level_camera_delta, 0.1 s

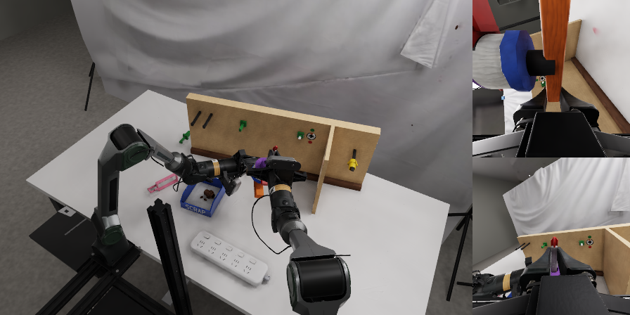R 105 714 733, -5 0 100, 98 21 5, 12. L 64 846 830, 93 15 33, -23 95 22, 22. Camera 1018, 0 70 71, 100 0 0

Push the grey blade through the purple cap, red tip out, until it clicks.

R500502500500500500488 L500500500500500500478
